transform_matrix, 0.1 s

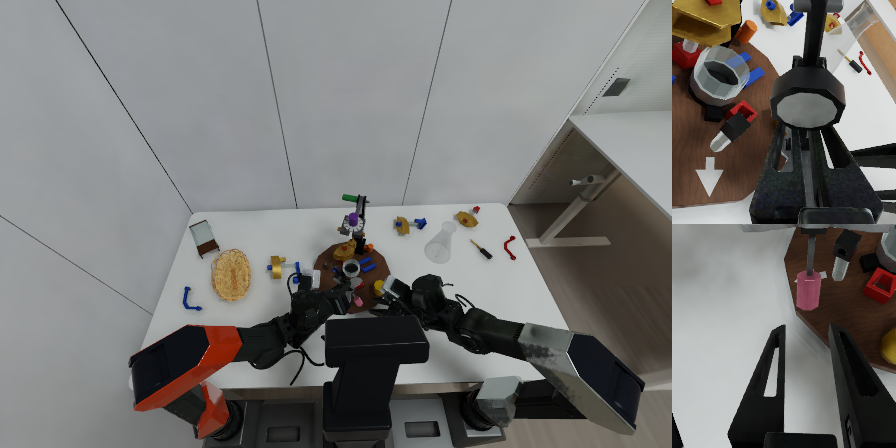R 211 -68 121, 40 73 -55, 85 -52 -7, 25. L 260 0 154, 73 -63 -27, -40 -71 58, 6. Camera -75 21 831, 62 0 -79, -3 -100 -2
right matrix: 0.335 0.852 0.401 0.211 0.440 -0.518 0.733 -0.068 0.833 -0.069 -0.549 0.121; gripper: 0.025
left matrix: 0.555 -0.404 0.727 0.260 0.311 -0.709 -0.632 0.000 0.771 0.578 -0.268 0.154; gripper: 0.006

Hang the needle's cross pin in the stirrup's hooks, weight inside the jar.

right matrix: 0.332 0.850 0.409 0.213 0.437 -0.523 0.732 -0.069 0.836 -0.065 -0.545 0.123; gripper: 0.027
left gripper: 0.000
